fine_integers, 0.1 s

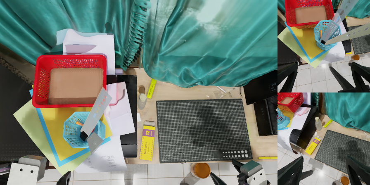R 247 -50 203, 68 37 -63, 41 -91 -9, 70. L 258 404 273, 57 -14 -81, -15 -99 7, 90. Camera 318 216 768, 26 -5 -96, -2 -100 5
24688,-4966,20295,-25765,-4946,-11842,7050,25821,40381,27350,28789,-1905,9229,8960

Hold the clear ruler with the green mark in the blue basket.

26188,2346,21679,-22691,-4453,-14823,6962,30682,42261,26999,26001,-5520,11928,8960
